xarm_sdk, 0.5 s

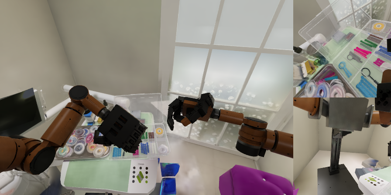R 491 -115 285, -86 49 -14, -48 -67 57, 41, tips -95 -76 147, -97 -117 150, -73 -134 148, -37 -90 43, -19 -109 35. L 506 88 152, 50 -4 -87, -5 -100 2, 16, tips -96 81 142, -86 98 136, -57 109 137, -37 91 43, -18 109 36. Base. Camera 93 -3 689, 82 2 -57, 1 -100 -1
right.set_servo_cartesian([491.2, -115.1, 284.8, 104.2, 54.2, -108.1])
right.set_gripper_position(230)
right.move_thumb(-95.3, -75.9, 146.9)
right.move_index(-97.3, -116.6, 150.4)
right.move_middle(-73.1, -133.8, 148.3)
right.move_ring(-37.0, -90.3, 43.3)
right.move_little(-19.0, -109.2, 35.0)
left.set_servo_cartesian([505.5, 87.6, 152.1, 178.8, -29.8, -2.2])
left.set_gripper_position(91)
left.move_thumb(-95.5, 81.1, 141.6)
left.move_index(-85.8, 98.2, 136.1)
left.move_middle(-56.6, 108.8, 137.4)
left.move_ring(-36.9, 90.6, 42.5)
left.move_little(-18.0, 109.0, 36.1)
base.move(0.0, 0.0, 0.0)

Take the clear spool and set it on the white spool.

right.set_servo_cartesian([491.2, -115.1, 284.9, 104.2, 54.2, -108.1])
right.set_gripper_position(222)
right.move_thumb(-95.1, -75.2, 147.6)
right.move_index(-96.8, -116.0, 150.3)
right.move_middle(-72.6, -133.2, 148.2)
right.move_little(-19.2, -109.3, 34.5)
left.set_servo_cartesian([479.7, 40.2, 210.1, 153.1, -44.9, 7.6])
left.set_gripper_position(81)
left.move_thumb(-95.3, 81.1, 141.6)
left.move_index(-85.6, 98.0, 136.1)
left.move_middle(-56.8, 109.1, 137.5)
left.move_ring(-37.1, 90.7, 42.3)
